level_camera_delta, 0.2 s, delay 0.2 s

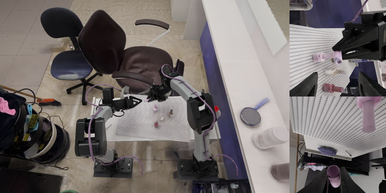R 9 851 439, -67 73 -14, 35 15 -92, 14. L -57 830 413, 87 36 33, 45 -86 -24, 51. Camera 974, -2 88 48, 100 2 0

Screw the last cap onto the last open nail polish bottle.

R500501500500500500486 L511505504501498501501
